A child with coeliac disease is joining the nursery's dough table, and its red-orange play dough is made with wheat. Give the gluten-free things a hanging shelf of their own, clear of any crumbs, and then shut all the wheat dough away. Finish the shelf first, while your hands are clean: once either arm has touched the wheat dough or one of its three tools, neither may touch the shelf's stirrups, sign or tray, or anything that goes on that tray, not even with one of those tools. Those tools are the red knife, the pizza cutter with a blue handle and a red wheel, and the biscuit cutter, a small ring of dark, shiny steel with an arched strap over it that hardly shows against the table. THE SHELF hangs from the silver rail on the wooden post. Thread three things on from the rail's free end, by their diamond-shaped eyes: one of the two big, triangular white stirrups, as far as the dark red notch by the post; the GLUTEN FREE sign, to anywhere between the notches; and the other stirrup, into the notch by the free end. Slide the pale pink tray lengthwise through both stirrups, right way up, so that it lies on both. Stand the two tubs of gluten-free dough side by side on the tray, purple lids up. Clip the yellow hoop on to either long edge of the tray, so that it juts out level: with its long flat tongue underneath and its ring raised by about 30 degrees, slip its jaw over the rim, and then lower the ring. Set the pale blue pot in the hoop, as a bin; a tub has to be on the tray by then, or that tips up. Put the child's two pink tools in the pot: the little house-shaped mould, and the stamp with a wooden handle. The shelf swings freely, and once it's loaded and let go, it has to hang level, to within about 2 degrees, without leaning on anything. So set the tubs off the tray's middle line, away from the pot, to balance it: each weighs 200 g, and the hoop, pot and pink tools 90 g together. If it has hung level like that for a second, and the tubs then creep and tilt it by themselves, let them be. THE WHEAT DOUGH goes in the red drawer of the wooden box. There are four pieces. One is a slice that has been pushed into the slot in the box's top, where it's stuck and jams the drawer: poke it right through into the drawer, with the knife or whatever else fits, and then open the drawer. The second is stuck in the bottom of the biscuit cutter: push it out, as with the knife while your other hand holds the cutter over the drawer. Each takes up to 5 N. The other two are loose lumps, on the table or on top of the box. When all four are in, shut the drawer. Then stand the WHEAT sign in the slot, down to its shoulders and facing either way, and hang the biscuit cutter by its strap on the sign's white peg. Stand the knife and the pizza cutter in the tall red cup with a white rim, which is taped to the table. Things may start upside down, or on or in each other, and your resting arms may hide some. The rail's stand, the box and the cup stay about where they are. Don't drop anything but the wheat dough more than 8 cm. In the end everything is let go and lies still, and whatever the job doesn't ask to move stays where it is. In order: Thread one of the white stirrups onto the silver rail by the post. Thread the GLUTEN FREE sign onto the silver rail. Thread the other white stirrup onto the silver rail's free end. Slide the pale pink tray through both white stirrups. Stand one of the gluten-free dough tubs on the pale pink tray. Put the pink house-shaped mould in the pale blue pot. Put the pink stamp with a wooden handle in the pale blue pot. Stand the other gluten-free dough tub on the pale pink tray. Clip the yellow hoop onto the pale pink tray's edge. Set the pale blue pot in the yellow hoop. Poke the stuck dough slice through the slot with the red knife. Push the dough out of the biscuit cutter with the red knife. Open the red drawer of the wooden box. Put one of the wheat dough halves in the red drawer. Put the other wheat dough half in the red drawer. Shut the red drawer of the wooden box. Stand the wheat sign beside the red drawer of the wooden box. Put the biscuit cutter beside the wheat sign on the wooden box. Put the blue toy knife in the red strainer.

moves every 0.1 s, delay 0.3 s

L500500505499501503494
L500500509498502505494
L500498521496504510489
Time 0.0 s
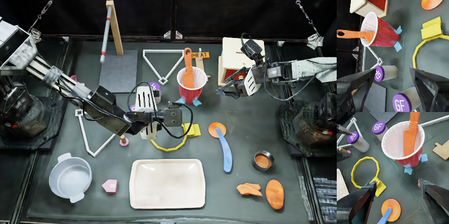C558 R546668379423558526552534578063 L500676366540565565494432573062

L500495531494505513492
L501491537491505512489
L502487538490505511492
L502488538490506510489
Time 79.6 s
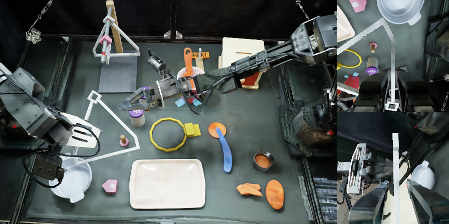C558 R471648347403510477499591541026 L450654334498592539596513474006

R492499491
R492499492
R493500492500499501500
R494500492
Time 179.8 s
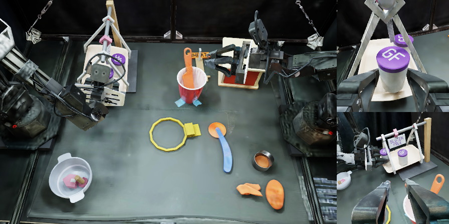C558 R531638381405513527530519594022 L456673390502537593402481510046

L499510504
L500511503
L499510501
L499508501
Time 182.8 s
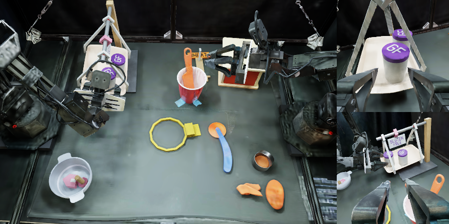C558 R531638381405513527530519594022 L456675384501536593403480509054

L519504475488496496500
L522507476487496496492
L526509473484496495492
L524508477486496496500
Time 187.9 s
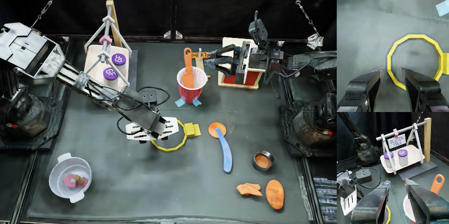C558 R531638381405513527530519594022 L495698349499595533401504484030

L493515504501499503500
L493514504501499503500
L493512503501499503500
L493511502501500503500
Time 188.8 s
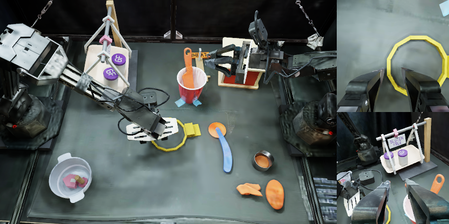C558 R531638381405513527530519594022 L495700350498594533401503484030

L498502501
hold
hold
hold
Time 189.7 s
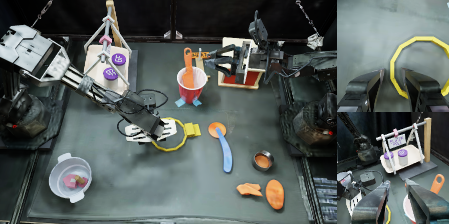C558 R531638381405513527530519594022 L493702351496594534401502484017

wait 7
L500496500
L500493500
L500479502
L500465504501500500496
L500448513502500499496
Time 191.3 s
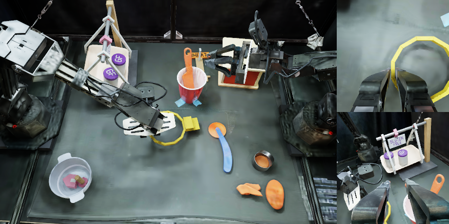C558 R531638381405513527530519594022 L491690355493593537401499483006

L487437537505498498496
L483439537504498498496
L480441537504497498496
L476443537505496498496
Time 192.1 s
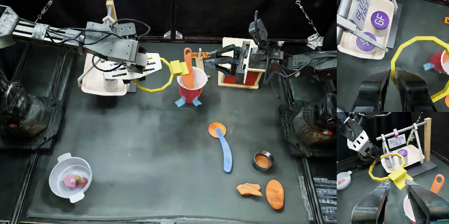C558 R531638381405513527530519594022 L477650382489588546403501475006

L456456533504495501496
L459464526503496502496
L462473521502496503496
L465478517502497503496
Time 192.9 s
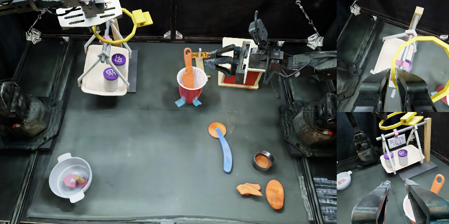C558 R531638381405513527530519594022 L452628400480585549406499465006

L472490509501498504496
L471493507500498505496
L467495506499499507496
L460495507499498508496
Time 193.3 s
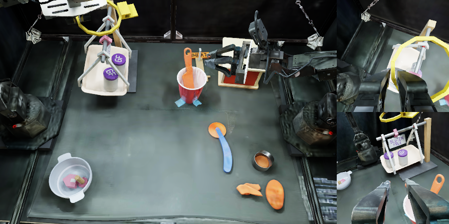C558 R531638381405513527530519594022 L441624403475584549408494462006

L471496505499499507496
L471501503498500509496
L466505502496501511496
L462506502495500512496
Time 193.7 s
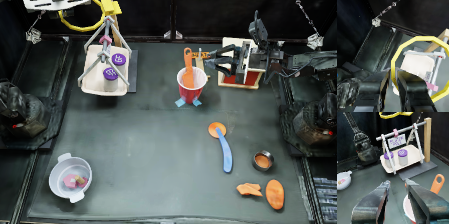C558 R531638381405513527530519594022 L430622405468582547409487460006

L462511501493501515496
L463516499491503518496
L476513499494503514496
L481515500493504514496
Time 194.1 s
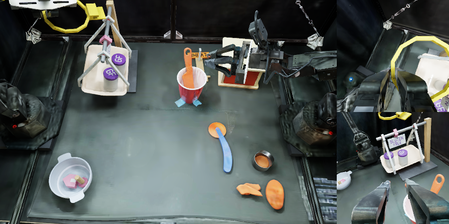C558 R531638381405513527530519594022 L417625405457580542411472463006

L482519501491506516496
L482522502489507519496
L486522503489507518496
L493516503493505513496
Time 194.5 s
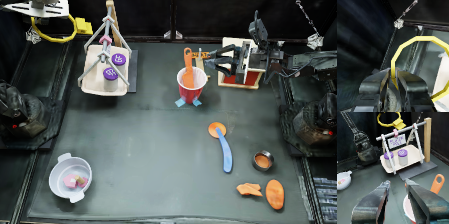C558 R531638381405513527530519594022 L408630404446575537416453471006

L495514503494505512496
L496514504493505512496
L497513504493505511496
L497511504495504509496
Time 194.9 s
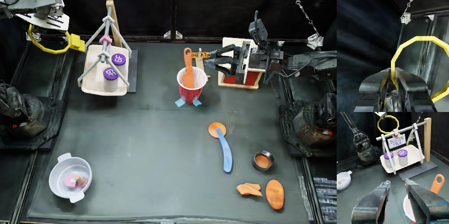C558 R531638381405513527530519594022 L404637405435569533425436484006

L498509504496504508496
L499509504496504508496
L499508504496504508496
L499508503496504508496
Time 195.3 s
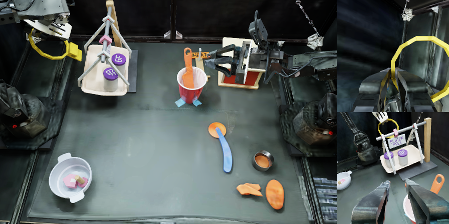C558 R531638381405513527530519594022 L402640405431565532430430491006

L500506503497503506496
L500504502498502504496
L500503502498501504496
L500502502499501503496
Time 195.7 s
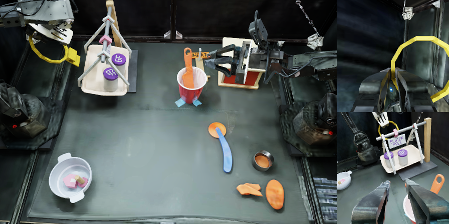C558 R531638381405513527530519594022 L402643406428561532434425497006

L500502502
L500501502
L501501502
hold
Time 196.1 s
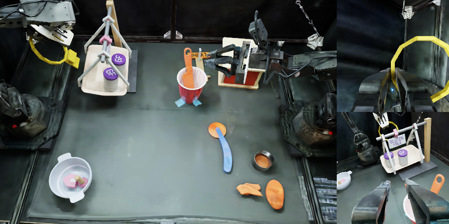C558 R531638381405513527530519594022 L402643406427561532435424498006

hold
hold
hold
hold
hold
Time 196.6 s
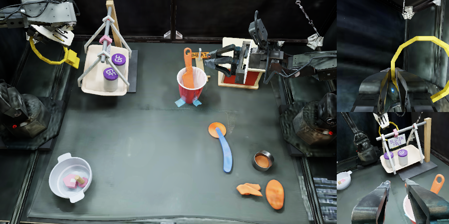C558 R531638381405513527530519594022 L402644407427560532436423498006

hold
L501502500
L502505499
L506510499
L511514499500500499496
L514514499
L514512499
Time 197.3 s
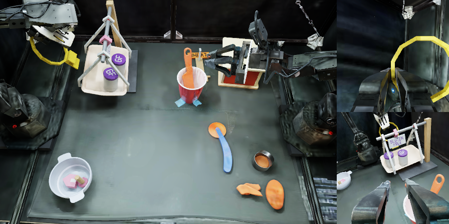C558 R531638381405513527530519594022 L402645407426559532437422498006

L514508499
L514505499
L514505499
L514506499
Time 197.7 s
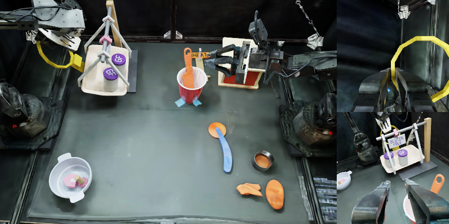C558 R531638381405513527530519594022 L406649407426559532438422499006

L514507500
L513508500
L510505500
L509504499
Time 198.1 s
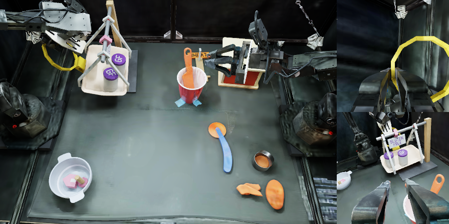C558 R531638381405513527530519594022 L409652407425559532438422499006

L510505500
L510506499
L509504499
L508503499
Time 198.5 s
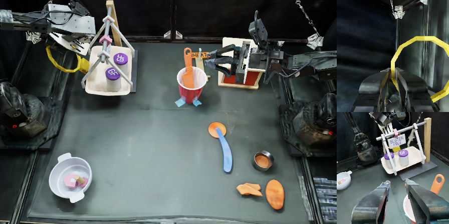C558 R531638381405513527530519594022 L411654407425559532438422499006

L509504499
L508502499
L507501499500500497496
L506499500
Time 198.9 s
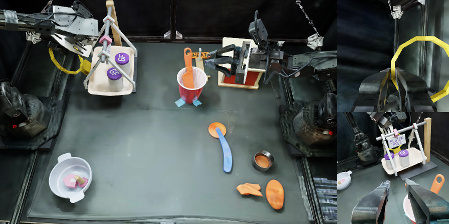C558 R531638381405513527530519594022 L412656407425559531438421499006

L505499500
L505498500
L505498499
L504498499
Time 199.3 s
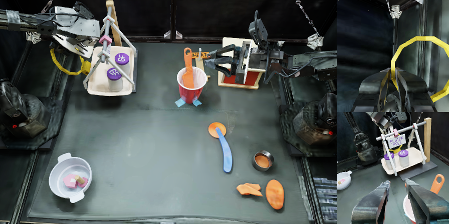C558 R531638381405513527530519594022 L413656407425559531438422499006

L502499499
hold
hold
hold
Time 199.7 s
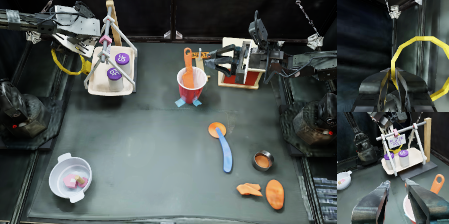C558 R531638381405513527530519594022 L414656407426560531437423499006

hold
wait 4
L499499500
L499498500
L497496500
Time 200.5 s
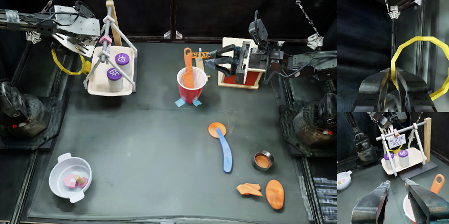C558 R531638381405513527530519594022 L414656407427560531436423499006

L495494500
L493492501
L492492501
L492492501
L492492501
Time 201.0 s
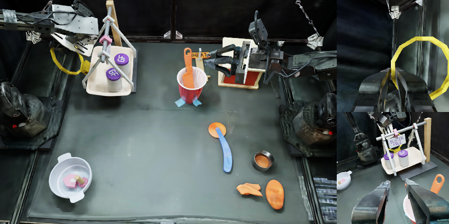C558 R531638381405513527530519594022 L413654406427561532436423499006

L491493501
L491493501
L491492501
L491492501
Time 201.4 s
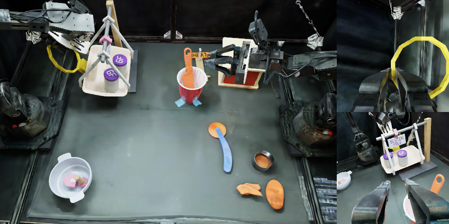C558 R531638381405513527530519594022 L411652406427561532435424499006

L491493500
L491494501
L493496501
L495498501
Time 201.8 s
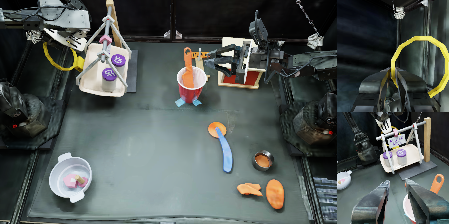C558 R531638381405513527530519594022 L409649406428561532435424499006

L496499501
L496500501
L497500501
L498501500
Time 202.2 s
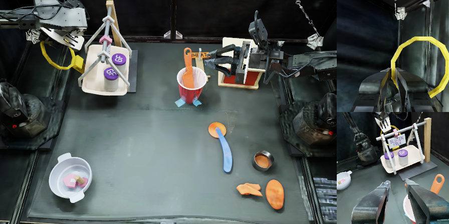C558 R531638381405513527530519594022 L408648406428561532435424499006

hold
hold
hold
L499502500500500499496
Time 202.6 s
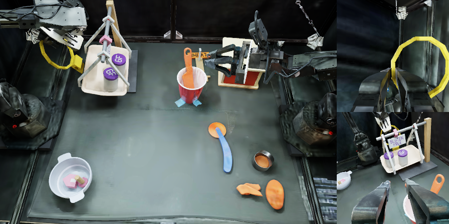C558 R531638381405513527530519594022 L408648407427561532436423499006

L498502500500500498496
L498504500500500494496
L497505500499501491496
L498506500499501490496
L499505499499500490496
L501503499500500493496
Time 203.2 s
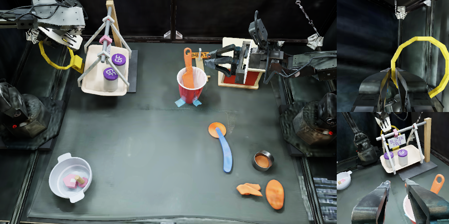C558 R531638381405513527530519594022 L407649407430564532432427499006

L503501499500500495496
L504501500
L504500500
L503499500
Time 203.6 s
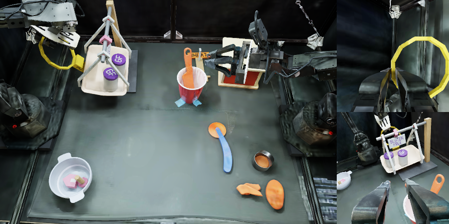C558 R531638381405513527530519594022 L407650407436570531426433500006

L503499500
L503499500
L503499500
L503499501
L502499501
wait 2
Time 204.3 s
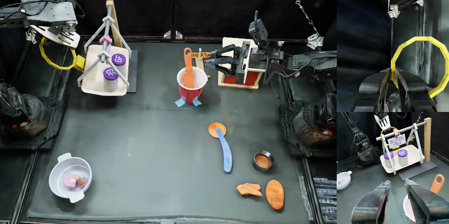C558 R531638381405513527530519594022 L407650406437571531425433500006

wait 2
L502501500
L502501500
L504503500
L505505500
L507507500
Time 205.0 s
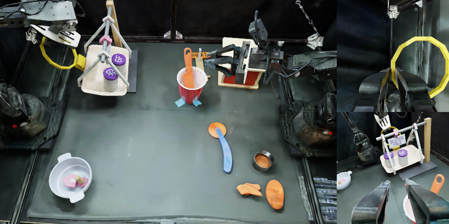C558 R531638381405513527530519594022 L407650407437571531425434499006

L508507500
L508508500
L508508500
L508509499
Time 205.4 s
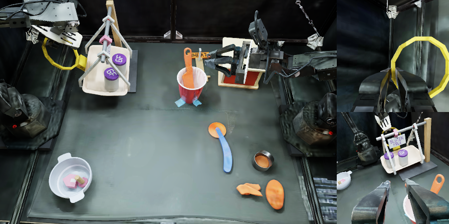C558 R531638381405513527530519594022 L409651407437571531425434499006

L507508499
L506507499
L505506500
L506507500
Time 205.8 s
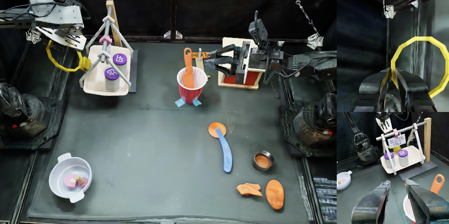C558 R531638381405513527530519594022 L411654407437571531425434499006

L505506499
L504504499
L502503499
L501502500
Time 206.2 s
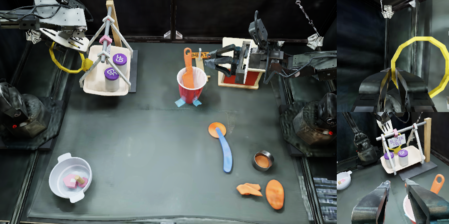C558 R531638381405513527530519594022 L413655407437571531425434499006

hold
hold
hold
hold
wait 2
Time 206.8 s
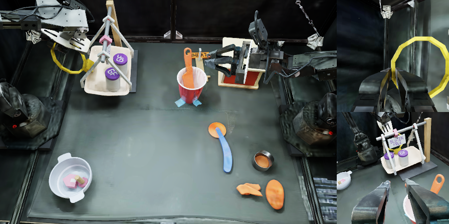C558 R531638381405513527530519594022 L413656407437571531425434499006

hold
L499502500499500499496
L497503500499500497496
L494507499499500492496
L490511499499500488496
L488513499500499485496
L487515500500500484496
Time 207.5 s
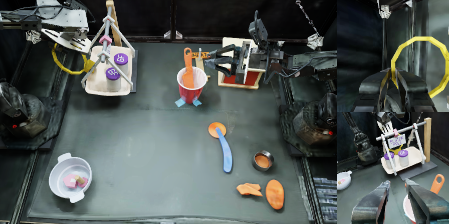C558 R531638381405513527530519594022 L413657407440574531422437500006

L487516499500500484496
L487517499500500484496
L489518499500500484496
L489519500500500484496
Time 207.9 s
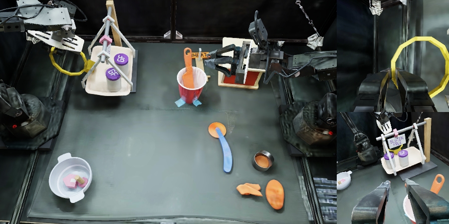C558 R531638381405513527530519594022 L410662407455584531412453500006

L490519499501500484496
L492517499501500486496
L494513499500500489496
L496512500500500491496
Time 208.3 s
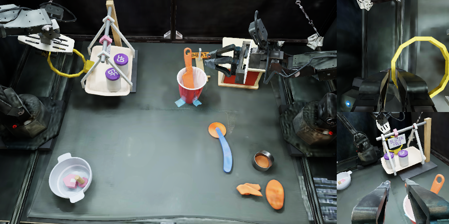C558 R531638381405513527530519594022 L406668407472591531404471499006

L496511499500500492496
L497511499500500493496
L497510499500500493496
L498508499500500495496
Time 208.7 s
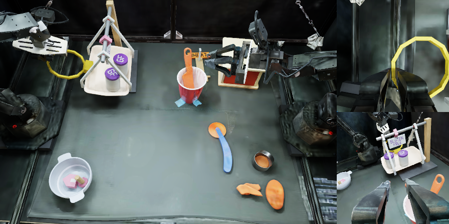C558 R531638381405513527530519594022 L404672407484593532401483499006

L498507500500500495496
L498508500500500495496
L498506500500500496496
L499504500
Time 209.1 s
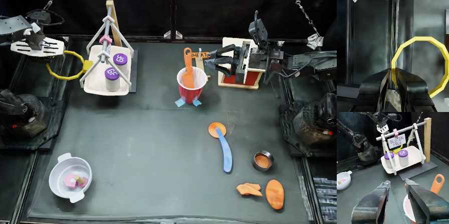C558 R531638381405513527530519594022 L403673407489594533401489499006

L500503499
L500502499
hold
L500502500
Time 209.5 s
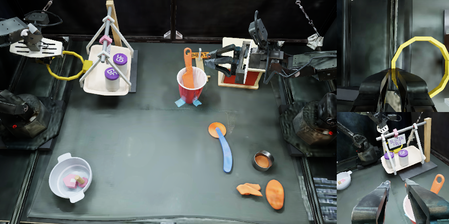C558 R531638381405513527530519594022 L403674407492594533400492499006

hold
hold
hold
hold
hold
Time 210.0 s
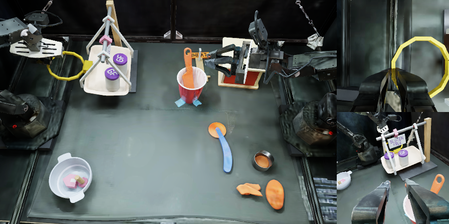C558 R531638381405513527530519594022 L403675407493594533400493499006

L500500500500500500520
L500500500500500500520
L500500500500500500514
hold
hold
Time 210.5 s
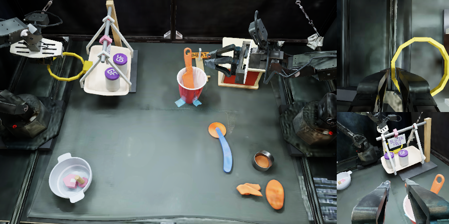C558 R531638381405513527530519594022 L403675407493594533400493499024

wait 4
L500495498
L501490496
L502482494
L505475494
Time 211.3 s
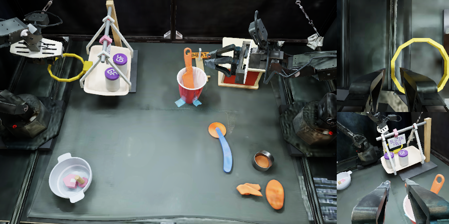C558 R531638381405513527530519594022 L403675406493594532400493499025

L511474488500499498508
L516474482498497497508
L522480475496496497511
L524485470495495497507
